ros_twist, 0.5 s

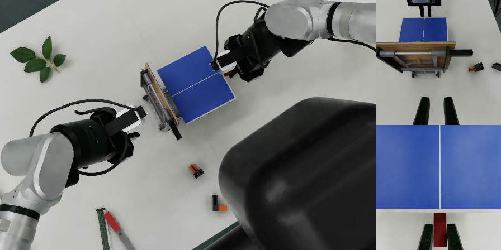R 359 -189 48, 5 51 -86, 100 -10 0, 16. L 345 105 182, -6 -62 -79, -99 11 -1, 17. Camera 156 80 1167, 13 -9 -99, -56 -83 0

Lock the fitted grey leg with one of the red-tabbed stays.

right_twist: {linear: {x: 0.000, y: 0.000, z: -0.012}, angular: {x: 0.00, y: 0.00, z: 0.00}}
right_gripper: {position: 0.000}
left_twist: {linear: {x: 0.000, y: 0.000, z: 0.000}, angular: {x: 0.00, y: 0.00, z: 0.00}}
left_gripper: {position: 0.017}
